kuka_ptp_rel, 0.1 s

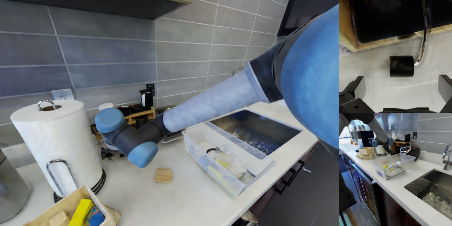R joints -156 -43 81 -148 -106 37, 701 385 198, 41 -12 -90, -27 -96 0, 85. Camera 232 462 636, 73 -52 -45, -58 -82 2

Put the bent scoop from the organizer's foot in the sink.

PTP_REL {A1 0.02, A2 -0.04, A3 -0.03, A4 0.06, A5 0.00, A6 0.00}
